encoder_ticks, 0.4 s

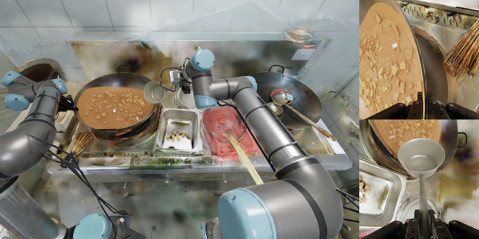R joints 100 -90 93 -131 -84 90, 595 -36 430, 58 21 -78, 78 14 61, 16. L joints 115 -65 77 -102 -119 1, 602 591 245, 21 -44 -88, -35 80 -48, 8. Camera -75 -14 965, 63 -1 -77, -2 -100 0
3190,1029,3102,561,1089,3076,16,3355,1307,2925,883,693,2061,8

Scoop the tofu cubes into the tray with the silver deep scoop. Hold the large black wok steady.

3221,1172,3033,569,1266,3379,0,3355,1307,2925,883,693,2061,0
